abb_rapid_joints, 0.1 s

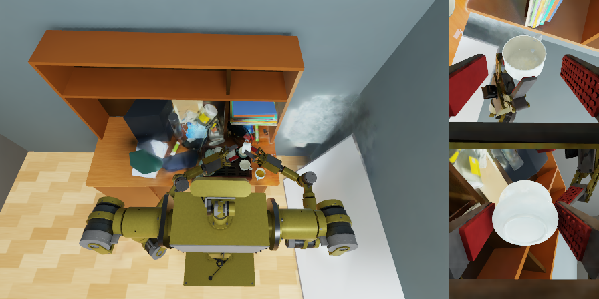R joints -103 92 -90 109 95 -61 -55, 448 -147 232, 47 87 15, -78 33 53, 59. L joints -73 -105 135 -113 -28 33 -58, 431 -86 237, 50 -87 -4, 26 10 96, 74. Camera -143 2 1349, 47 -2 -88, 1 -100 2
T_ROB_R: MoveAbsJ [-103.0,91.7,-90.1,108.7,95.0,-61.3,-55.4], vmax, fine, tool0;
T_ROB_R: g_MoveTo 59.1;
T_ROB_L: MoveAbsJ [-73.4,-104.8,135.2,-112.8,-28.1,33.2,-58.4], vmax, fine, tool0;
T_ROB_L: g_MoveTo 73.8;

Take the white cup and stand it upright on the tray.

T_ROB_R: g_MoveTo 52.5;
T_ROB_L: MoveAbsJ [-73.8,-104.2,135.8,-112.7,-27.2,33.1,-59.4], vmax, fine, tool0;
T_ROB_L: g_MoveTo 75.1;
